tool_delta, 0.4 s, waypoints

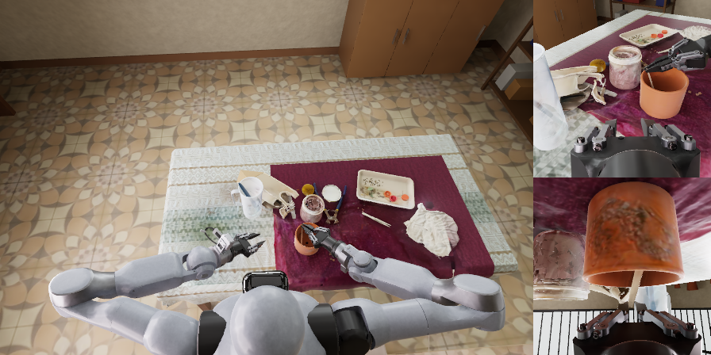R 145 1162 532, -65 34 68, -73 0 -69, 9. L -28 1134 465, 64 57 51, 62 0 -78, 35. Camera 1281, 0 83 55, 100 0 0

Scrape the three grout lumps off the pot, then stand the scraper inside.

R501500500500500500521 L501500500500500500501
